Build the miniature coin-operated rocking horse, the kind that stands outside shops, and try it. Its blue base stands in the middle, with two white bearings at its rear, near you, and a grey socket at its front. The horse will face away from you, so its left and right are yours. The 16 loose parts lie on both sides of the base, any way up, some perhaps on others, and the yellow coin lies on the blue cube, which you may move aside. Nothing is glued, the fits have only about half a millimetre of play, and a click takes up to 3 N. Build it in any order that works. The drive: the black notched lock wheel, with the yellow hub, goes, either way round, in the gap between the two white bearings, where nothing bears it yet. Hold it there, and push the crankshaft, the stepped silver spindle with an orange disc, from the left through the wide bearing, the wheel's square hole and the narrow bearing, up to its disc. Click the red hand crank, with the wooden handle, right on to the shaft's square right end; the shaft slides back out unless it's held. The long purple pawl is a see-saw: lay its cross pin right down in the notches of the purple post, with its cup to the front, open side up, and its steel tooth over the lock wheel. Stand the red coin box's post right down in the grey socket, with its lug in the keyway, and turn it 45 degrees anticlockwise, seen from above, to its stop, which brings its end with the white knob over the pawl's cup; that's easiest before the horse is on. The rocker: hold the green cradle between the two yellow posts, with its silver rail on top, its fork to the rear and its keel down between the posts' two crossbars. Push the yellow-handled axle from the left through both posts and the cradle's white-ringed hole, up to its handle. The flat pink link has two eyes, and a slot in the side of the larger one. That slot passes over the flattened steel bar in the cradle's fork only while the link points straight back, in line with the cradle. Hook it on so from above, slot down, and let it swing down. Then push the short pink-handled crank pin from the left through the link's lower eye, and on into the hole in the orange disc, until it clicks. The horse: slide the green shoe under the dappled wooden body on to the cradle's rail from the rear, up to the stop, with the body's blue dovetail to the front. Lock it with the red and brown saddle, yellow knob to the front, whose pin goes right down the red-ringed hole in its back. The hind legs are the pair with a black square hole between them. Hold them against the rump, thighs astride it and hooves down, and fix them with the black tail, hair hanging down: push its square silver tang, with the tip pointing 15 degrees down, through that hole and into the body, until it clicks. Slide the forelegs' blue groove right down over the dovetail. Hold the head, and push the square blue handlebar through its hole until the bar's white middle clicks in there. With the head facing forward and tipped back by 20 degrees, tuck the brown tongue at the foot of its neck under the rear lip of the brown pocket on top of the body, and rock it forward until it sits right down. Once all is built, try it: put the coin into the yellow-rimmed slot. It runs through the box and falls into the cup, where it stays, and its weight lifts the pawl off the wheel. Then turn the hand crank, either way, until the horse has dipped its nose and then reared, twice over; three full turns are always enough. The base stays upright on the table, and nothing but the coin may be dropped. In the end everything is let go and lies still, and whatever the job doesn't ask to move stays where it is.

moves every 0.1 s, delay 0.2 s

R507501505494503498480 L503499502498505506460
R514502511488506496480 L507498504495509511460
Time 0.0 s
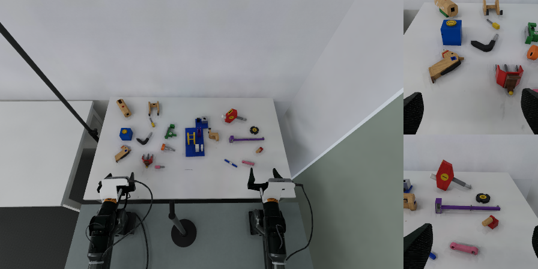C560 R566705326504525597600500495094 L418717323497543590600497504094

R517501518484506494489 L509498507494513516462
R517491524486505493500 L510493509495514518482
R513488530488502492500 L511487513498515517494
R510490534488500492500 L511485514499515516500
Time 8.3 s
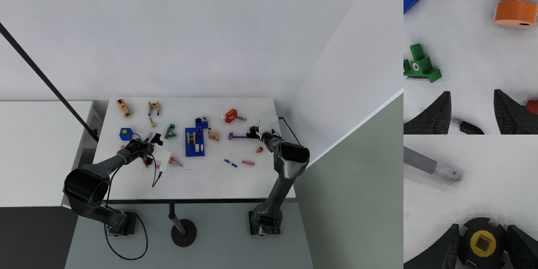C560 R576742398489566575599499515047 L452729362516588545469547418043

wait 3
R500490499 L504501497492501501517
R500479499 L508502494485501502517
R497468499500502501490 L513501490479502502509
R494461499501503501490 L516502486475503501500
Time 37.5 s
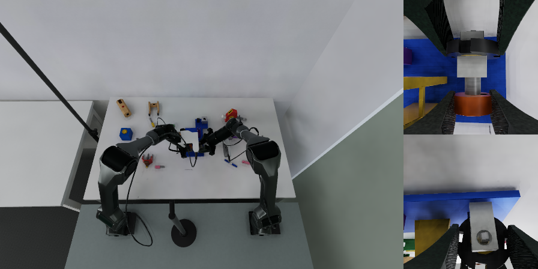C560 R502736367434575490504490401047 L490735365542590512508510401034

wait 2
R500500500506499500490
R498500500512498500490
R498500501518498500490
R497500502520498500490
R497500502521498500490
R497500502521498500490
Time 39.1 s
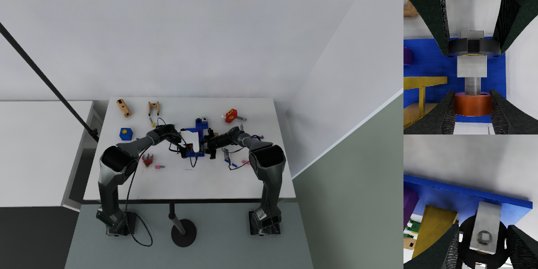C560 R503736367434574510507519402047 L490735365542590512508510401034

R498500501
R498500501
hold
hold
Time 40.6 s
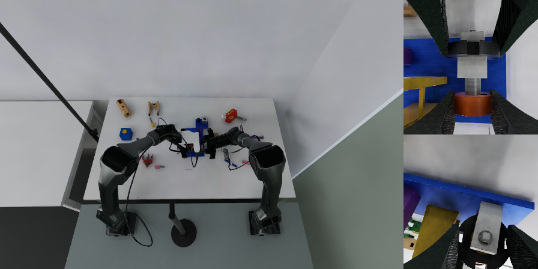C560 R503736367434575511507520402047 L490735365541590513509510401034

L513500498
L511500498
L507501498
L506500498
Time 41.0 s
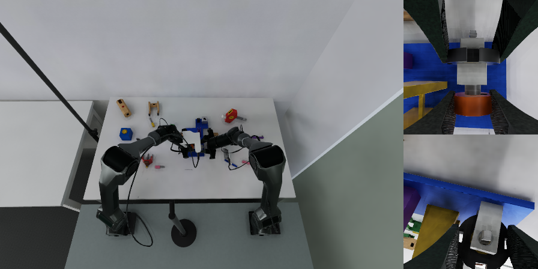C560 R503736367434575511507521402047 L492735365541590514509511401034

L506500498
L503501498
L500501499
L497501499
L496501499
L497501499
L497501499
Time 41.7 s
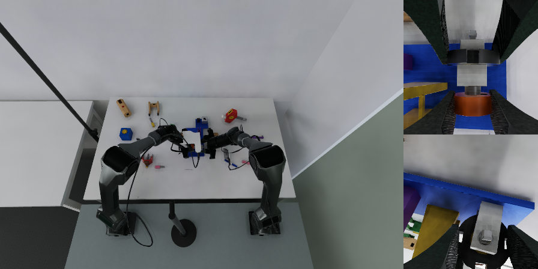C560 R503736367434575511507521402047 L492735365542590514509511401034

L497501499
L497501499
L497501499
L497501499
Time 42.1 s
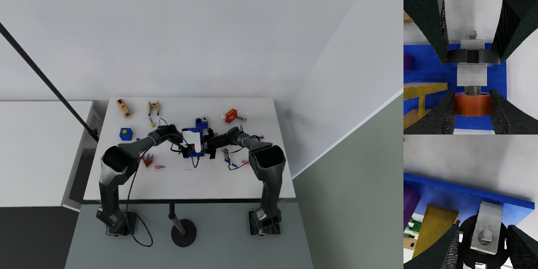C560 R503736367434575511507521402047 L492735365542590514509511401034

L497501499
L497501499
L498501499
L499501498
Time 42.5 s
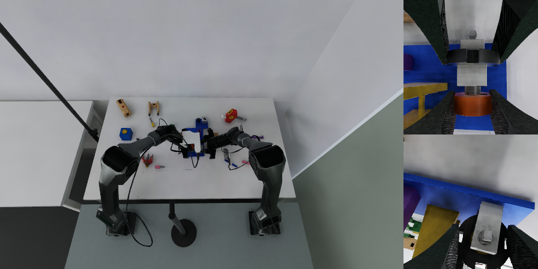C560 R502736367434575511507521402047 L492735365543589514509511401034

L499501498
L499501498
L499501498
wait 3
R500500499500500500507 L502500499498501499500
L505499499
L506499499
L508498500500501498500
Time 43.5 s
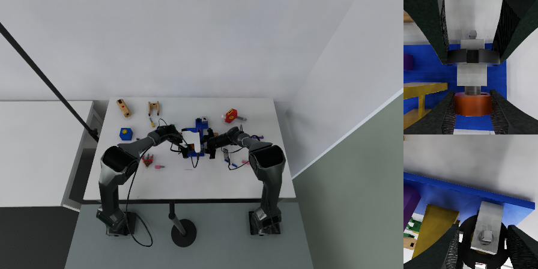C560 R502736367434575511507521402047 L492735365543589514509511401034

L510497500
L510498500
L510498500
L510498500
L510498500
L510498500
L509498500
L509498500
L509498500
L509498500
L506498500
L503499500
L501500501
L498500501500500500500
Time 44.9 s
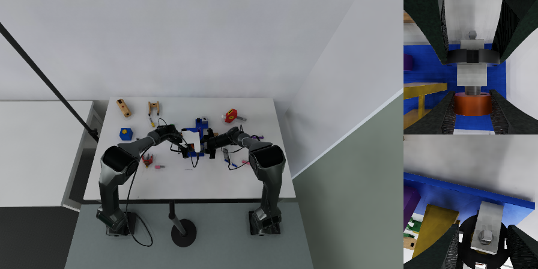C560 R502736367434574511507521402047 L492735365543589513508511401034

L497501501
L497501501
L497500501
L498500501
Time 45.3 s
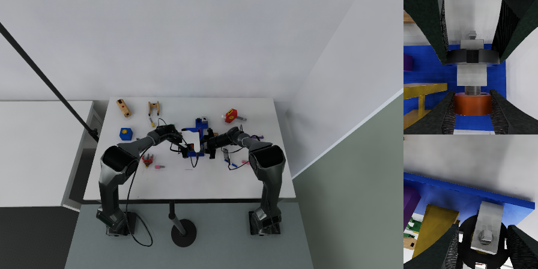C560 R502736367434574511506520402047 L492735365544589513508510401034

L498500501
L498500501
L497500501
L498500501
hold
L502500500499501499500
L505499499498501498500
L506499499498501498500
L508498499500501498500
L510497499502501498500
L510497500503501498500
L510498500502501498500
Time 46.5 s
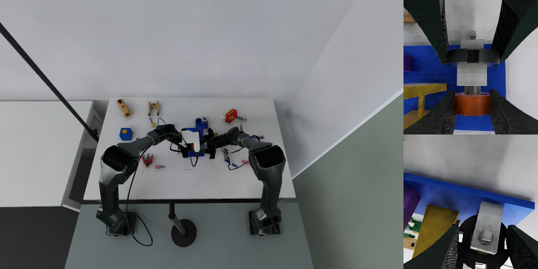C560 R502736367434574511506520402047 L492735365544589512508509401034

L510497500502500498500
L509497499
L508498500
L507498500
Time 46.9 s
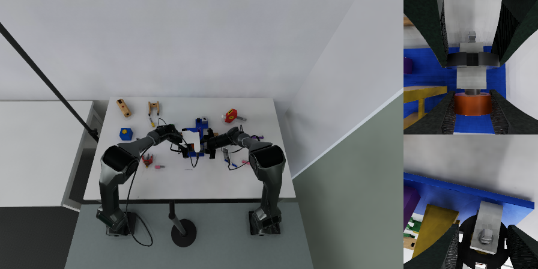C560 R502736367434574511506520402047 L492735365545589513508511401034

L506498500
L504498500
L503498500
L502498499
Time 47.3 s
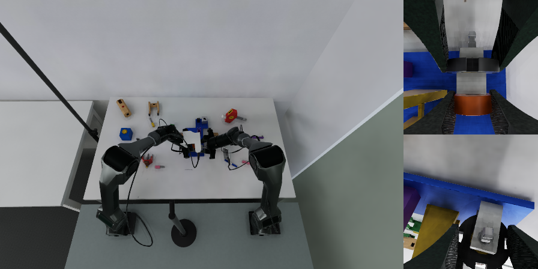C560 R502736367434574511506520402047 L493735365545588514508511401034

L502498500
L502498500
L502498500
L502498500
L502499500
L502499499
hold
R500500500500500500520
R500500500500500500520
R501500500500500500512
R502500501 L497499502
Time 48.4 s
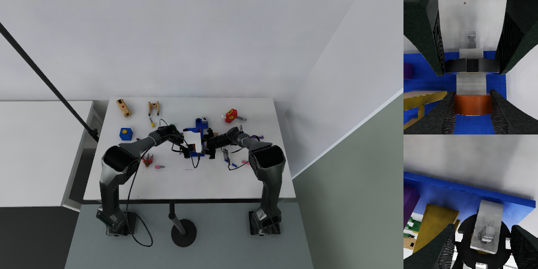C560 R501736367434574511507520402065 L495735365546588513508511401034

R503500502 L495499503
R502500502 L496499503
R502500502 L496499502
R502500502 L496499502
R502500501 L497499502
L497499501
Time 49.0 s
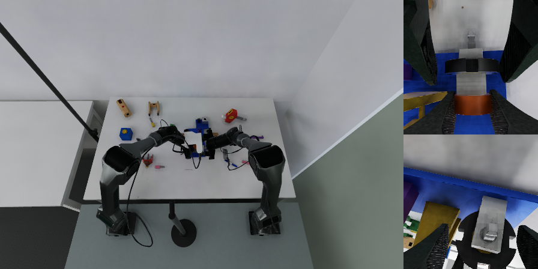C560 R502736367434574511507520402066 L495735365546588513508510401034

L498499501
L498500502
L498500501
L499499501
